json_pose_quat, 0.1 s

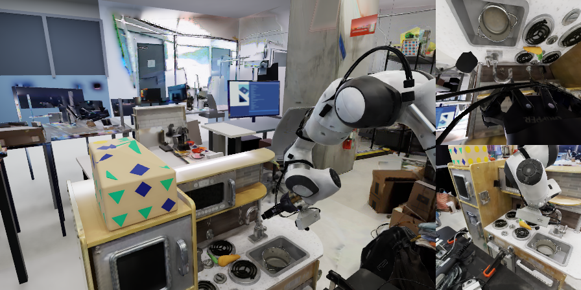R 668 -117 299, 69 17 -71, -18 98 7, 49. Camera -21 553 864, 82 -51 -27, -53 -85 0
{"arm": {"position": [0.668, -0.117, 0.299], "rotation": [0.377, -0.070, 0.921, 0.065], "gripper": 0.049}}

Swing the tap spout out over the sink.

{"arm": {"position": [0.721, -0.128, 0.256], "rotation": [0.424, -0.087, 0.900, 0.042], "gripper": 0.048}}
